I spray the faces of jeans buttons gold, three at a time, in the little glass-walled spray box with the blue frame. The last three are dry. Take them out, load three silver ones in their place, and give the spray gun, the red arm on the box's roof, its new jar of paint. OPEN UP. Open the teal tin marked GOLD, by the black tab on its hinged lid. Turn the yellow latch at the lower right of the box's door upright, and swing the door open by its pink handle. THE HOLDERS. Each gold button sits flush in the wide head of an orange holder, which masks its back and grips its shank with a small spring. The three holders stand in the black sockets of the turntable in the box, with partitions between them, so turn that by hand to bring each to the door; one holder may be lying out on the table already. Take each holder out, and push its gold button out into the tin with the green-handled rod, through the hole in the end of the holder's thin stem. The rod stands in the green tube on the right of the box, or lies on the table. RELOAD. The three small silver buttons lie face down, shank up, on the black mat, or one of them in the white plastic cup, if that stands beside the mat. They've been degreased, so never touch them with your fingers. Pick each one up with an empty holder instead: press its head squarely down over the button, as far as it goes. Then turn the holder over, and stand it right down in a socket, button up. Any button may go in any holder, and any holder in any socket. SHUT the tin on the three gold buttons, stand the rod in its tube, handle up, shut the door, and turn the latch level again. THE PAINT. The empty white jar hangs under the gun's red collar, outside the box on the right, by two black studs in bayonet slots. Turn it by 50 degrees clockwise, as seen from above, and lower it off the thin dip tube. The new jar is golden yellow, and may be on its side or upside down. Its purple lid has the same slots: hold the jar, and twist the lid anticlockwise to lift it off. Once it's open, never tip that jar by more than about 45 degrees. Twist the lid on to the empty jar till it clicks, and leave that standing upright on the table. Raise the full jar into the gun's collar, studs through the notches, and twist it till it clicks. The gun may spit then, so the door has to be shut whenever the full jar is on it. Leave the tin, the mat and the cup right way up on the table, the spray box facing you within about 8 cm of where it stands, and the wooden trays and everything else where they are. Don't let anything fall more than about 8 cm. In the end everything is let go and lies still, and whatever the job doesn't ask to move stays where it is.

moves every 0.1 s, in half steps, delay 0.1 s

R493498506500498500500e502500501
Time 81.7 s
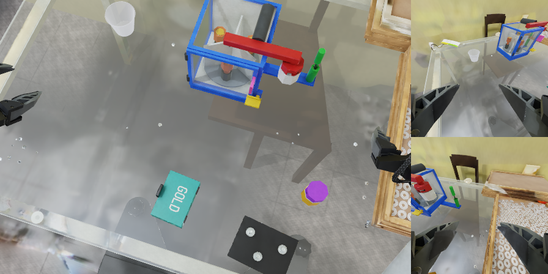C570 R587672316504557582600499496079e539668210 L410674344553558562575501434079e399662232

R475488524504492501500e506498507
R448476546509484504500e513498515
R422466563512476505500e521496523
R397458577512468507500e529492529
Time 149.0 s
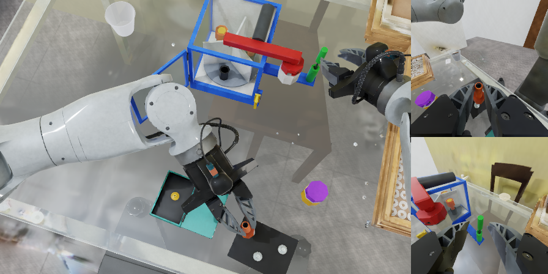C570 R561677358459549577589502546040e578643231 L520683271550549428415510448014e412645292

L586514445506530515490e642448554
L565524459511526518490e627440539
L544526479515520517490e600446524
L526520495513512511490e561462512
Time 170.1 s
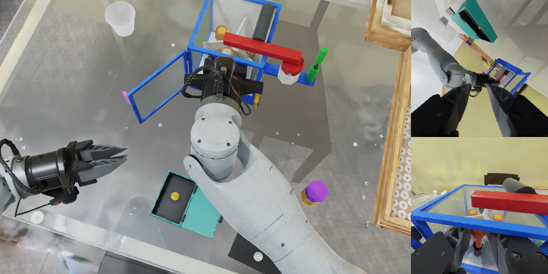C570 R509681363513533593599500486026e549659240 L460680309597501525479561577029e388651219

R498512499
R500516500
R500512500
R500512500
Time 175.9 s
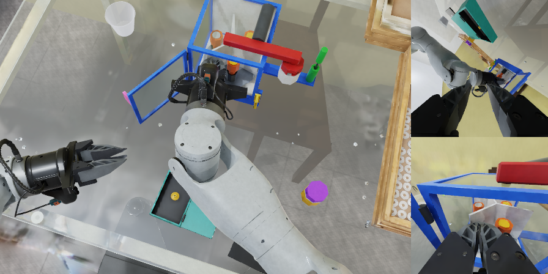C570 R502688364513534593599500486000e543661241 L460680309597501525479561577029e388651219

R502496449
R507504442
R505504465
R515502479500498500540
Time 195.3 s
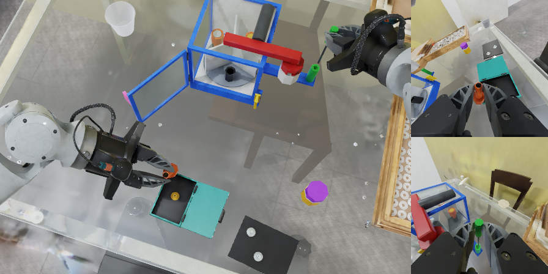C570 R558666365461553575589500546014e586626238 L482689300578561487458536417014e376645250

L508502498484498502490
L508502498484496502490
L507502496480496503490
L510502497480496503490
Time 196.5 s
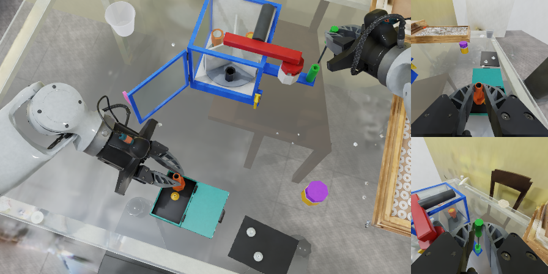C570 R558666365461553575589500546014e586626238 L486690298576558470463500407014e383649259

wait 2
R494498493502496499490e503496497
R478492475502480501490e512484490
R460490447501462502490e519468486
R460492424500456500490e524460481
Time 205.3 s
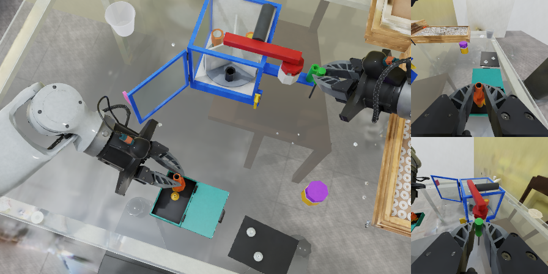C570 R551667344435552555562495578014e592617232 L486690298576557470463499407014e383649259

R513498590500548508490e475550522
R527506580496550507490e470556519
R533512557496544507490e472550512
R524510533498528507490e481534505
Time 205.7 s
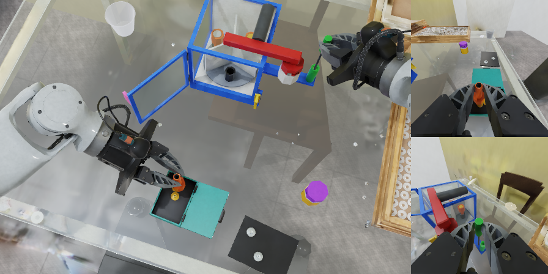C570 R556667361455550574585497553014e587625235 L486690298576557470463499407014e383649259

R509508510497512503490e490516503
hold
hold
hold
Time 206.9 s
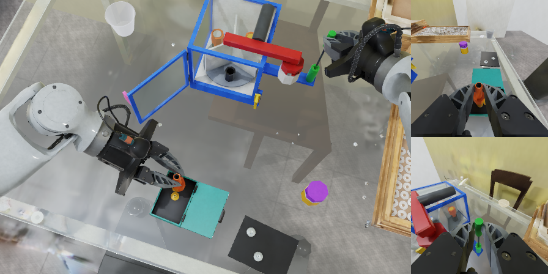C570 R558669364461551577589500546014e585630236 L486690298576557470463499407014e383649259

R499538498
R500552500
R499560498
R499556498
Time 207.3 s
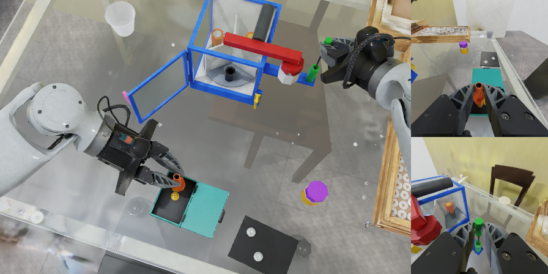C570 R558677364461550577589499545014e584632237 L486690298576557470463499407014e383649259

R499536498
R499520498
R499512498
R499512498500498500528
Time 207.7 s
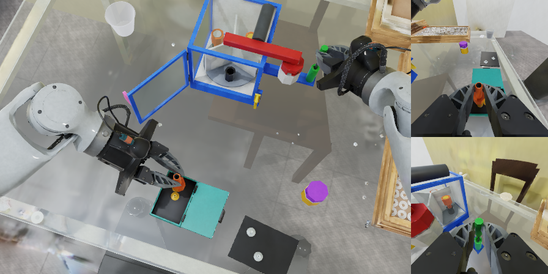C570 R558683364461551577589500545014e582634238 L486690298576557470463499407014e383649259

R499508498500498500528
R499502498500500500522
R499500498500500500505
hold
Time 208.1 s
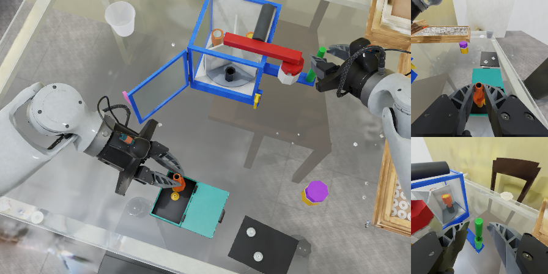C570 R558684364461550577589500546040e582634238 L486690298576557470463499407014e383649259

hold
hold
R514480475
R524456454
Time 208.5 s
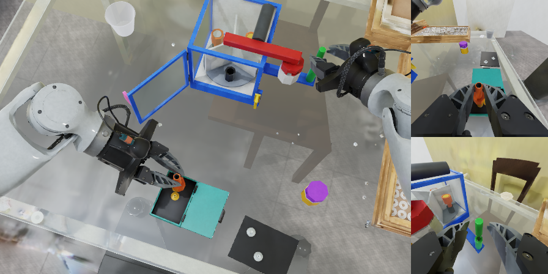C570 R558683363460550577589500546040e582634237 L486690298576557470463499407014e383649259

R522464467
R507488490
hold
hold
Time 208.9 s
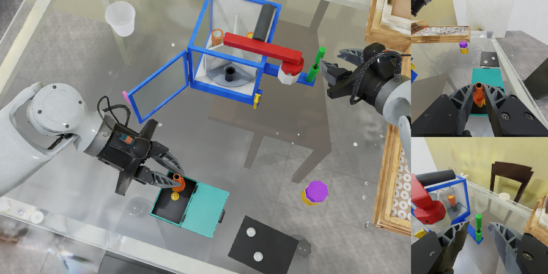C570 R561678358461551577589500546040e586631231 L486690298576557470463499407014e383649259

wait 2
L506498498e501500504
L523492494501504496490e507504510
L545484483500508492490e517508522
L568476475497512488490e526510534
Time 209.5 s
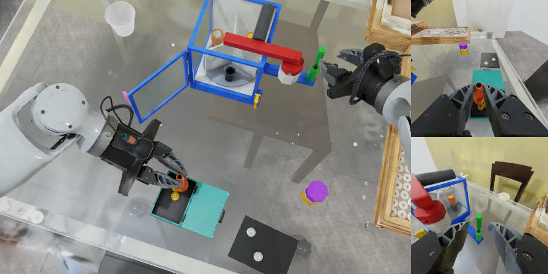C570 R561678358461551577589500546040e586631231 L489689297577556469462500407014e384650261

L583472464496516487490e533510545
L593468455496518485490e540508553
L594464444496522487490e543504558
L592466437499524490490e549498565
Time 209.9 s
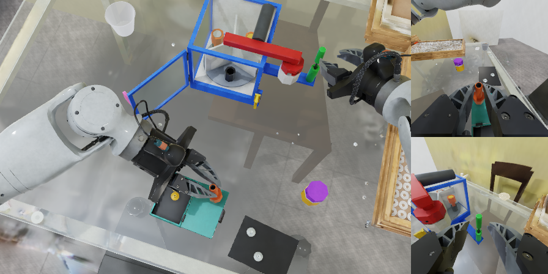C570 R561678358461551577589500546040e586631231 L506683290578548459453502412014e391651269

L588470429500526492490e553490570
L578478422499528496490e554482572
L563490422502528499490e554474572
L547502424504526505490e551468569
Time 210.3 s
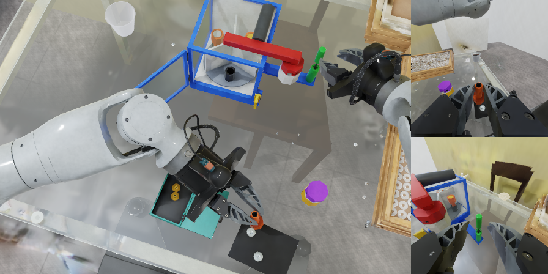C570 R561678358461551577589500546040e586631231 L523678276572543446438504421014e401649283

L531512431507524509490e549462565
L517522441508522512490e545458558
L505530453508520514490e542456553
L498534465508516512490e535458544
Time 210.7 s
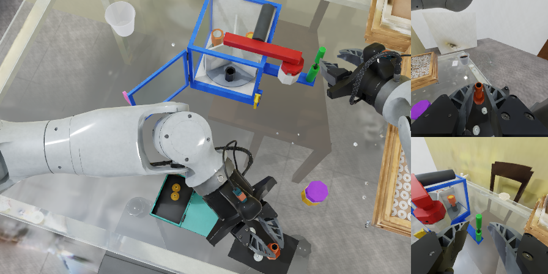C570 R561678358461551577589500546040e586631231 L529680262560549437427503432014e410642295

L494532477510512512490e528464534
L492526486507508510490e519472524
L493516491504506507490e513482515
L495508497e506492507
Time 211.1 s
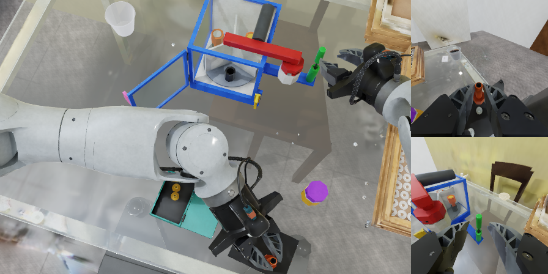C570 R561678358461551577589500546040e586631231 L528685258552556435422500438014e416636301

hold
hold
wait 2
L495512505e496506495
L489534520e490516486
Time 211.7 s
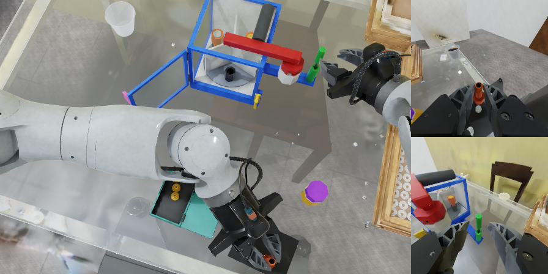C570 R561678358461551577589500546040e586631231 L528686258550557435421500439014e416635302

L486540523e487520485
L492524515e489512491
L497506505
hold
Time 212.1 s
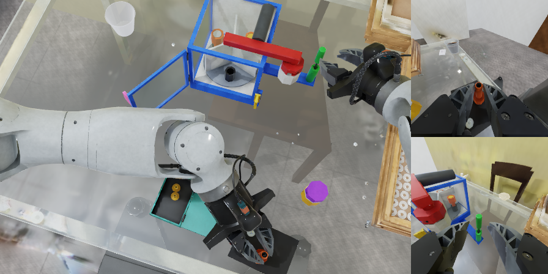C570 R561678358461551577589500546040e586631231 L526692261550557435421500439014e415638300

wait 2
L500504500
L500508500
L500512500
L500512500
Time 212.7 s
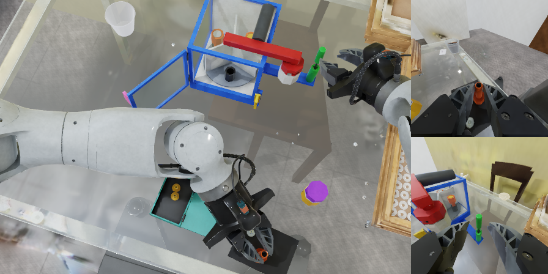C570 R561678358461551577589500546040e586631231 L526693262550557435421500438014e415638300

L499512498
L501512498
L501508498
L499508498
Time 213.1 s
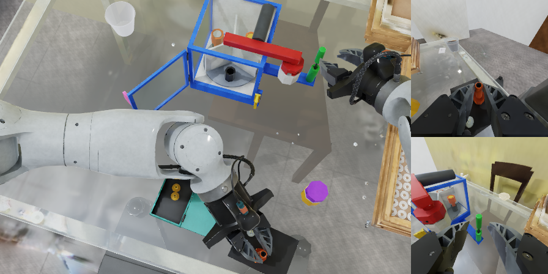C570 R561678358461551577589500546040e586631231 L526695262550557435421500438014e415639299

L498510501
L498508501
L498508501501498502490
L496512501
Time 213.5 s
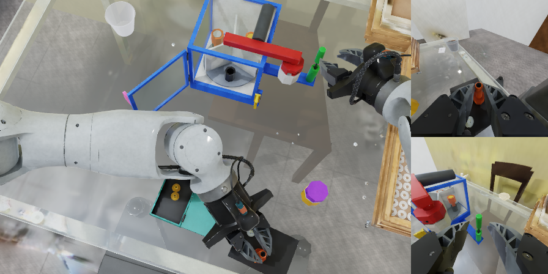C570 R561678358461551577589500546040e586631231 L526695262551557435421500439014e415639299

L496512501
L494512502501498504490
L492514502
L492514502
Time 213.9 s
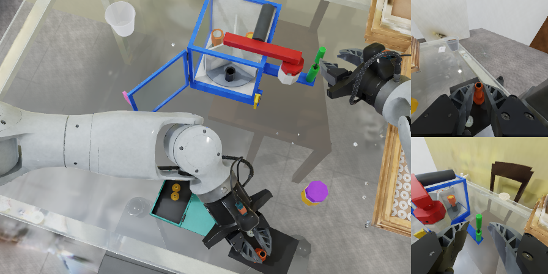C570 R561678358461551577589500546040e586631231 L526696262551557436421500438014e415639299

L491518505
L489522505502498506490
L489522505502498508490
L489522505502498508490
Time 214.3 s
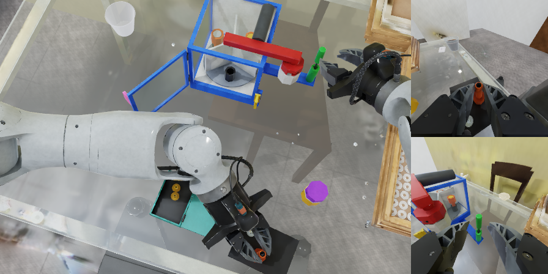C570 R561678358461551577589500546040e586631231 L525696262551557436421500438014e415639299

L500500500500500500490
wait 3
L498490501
L498478501
L502458501
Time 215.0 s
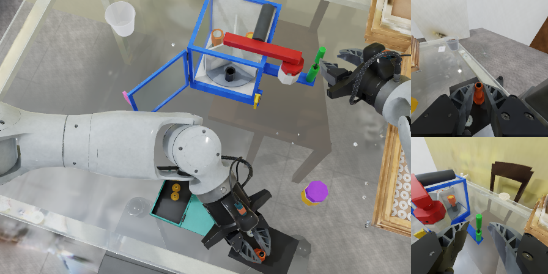C570 R561678358461551577589500546040e586631231 L525696262551557436422500438014e415639299

L502444501
L502460501
L502484501
hold
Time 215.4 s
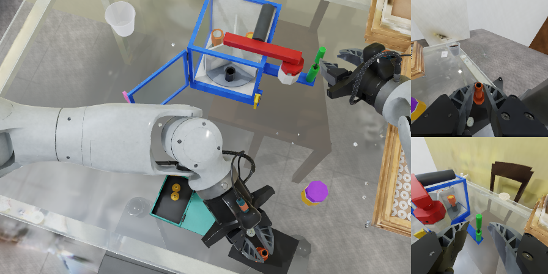C570 R561678358461551577589500546040e586631231 L525688262551557436422500438014e413636300

hold
L502500506501498498490e498502499
L507510517510494491490e487506491
L513520532518486482490e472514483
L514522542525482476490e459518472
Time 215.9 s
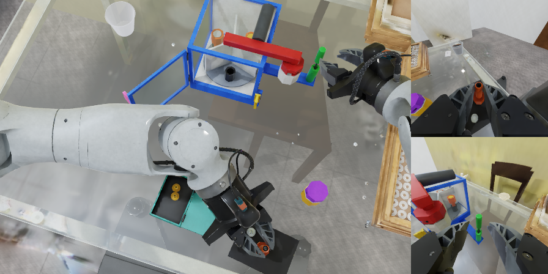C570 R561678358461551577589500546040e586631231 L526689265556558441424507435014e411637299

L511518553531478470490e450520464
L508508558534478466490e442520456
L500496558537478463490e438516451
L490482553539480462490e435510448
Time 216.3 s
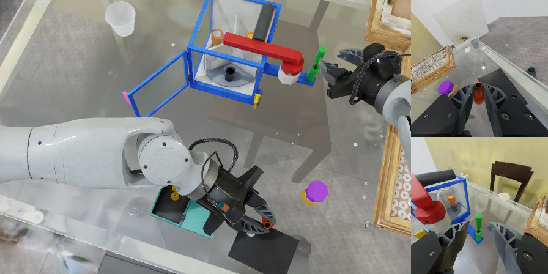C570 R561678358461551577589500546040e586631231 L529692278576555466440540431014e401640292

L480468541539484462490e435504448
L476458525537488463490e440498448
L472454510532494466490e445492453
L470454496527498472490e453490459
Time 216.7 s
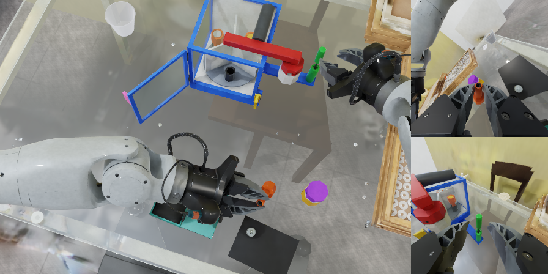C570 R561678358461551577589500546040e586631231 L525685287592538489462573443014e389641282

L473456491525500476490e461488465
L479464485517500481490e472490475
L489480489509500489490e484494486
L496494493e494498493
